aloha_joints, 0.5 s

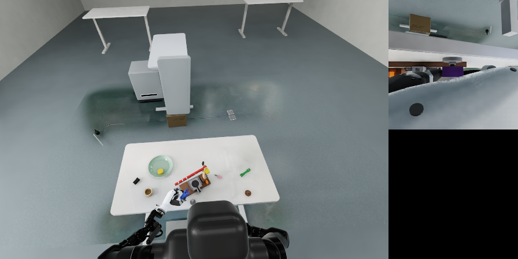R joints 15 -20 16 83 106 -15 -25, 255 14 31, 77 40 -50, -46 89 0, 22, tips -26 117 185, -32 165 206, -38 125 157, -59 130 148, -79 136 140. L joints -4 35 -37 -102 77 26 -5, 335 104 145, 14 -97 -22, 99 14 5, 26, tips 10 115 197, 12 176 203, 23 127 151, 45 133 146, 66 138 140. Camera -45 34 1238, 65 -2 -76, -5 -100 -2
[-0.063, 0.618, -0.646, -1.781, 1.352, 0.452, -0.080, 0.28, 0.010, 0.115, 0.197, 0.012, 0.176, 0.203, 0.023, 0.127, 0.151, 0.045, 0.133, 0.146, 0.066, 0.138, 0.140, 0.257, -0.349, 0.279, 1.450, 1.852, -0.254, -0.437, 0.23, -0.026, 0.117, 0.185, -0.032, 0.165, 0.206, -0.038, 0.125, 0.157, -0.059, 0.130, 0.148, -0.079, 0.136, 0.140]

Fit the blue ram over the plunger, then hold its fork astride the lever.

[0.006, 0.452, -0.681, -1.690, 1.344, 0.476, -0.204, 0.00, 0.010, 0.115, 0.197, 0.012, 0.177, 0.203, 0.023, 0.127, 0.151, 0.045, 0.133, 0.146, 0.066, 0.138, 0.140, 0.257, -0.349, 0.279, 1.450, 1.852, -0.254, -0.437, 0.00, -0.026, 0.117, 0.185, -0.032, 0.165, 0.206, -0.038, 0.125, 0.157, -0.059, 0.130, 0.148, -0.079, 0.136, 0.140]
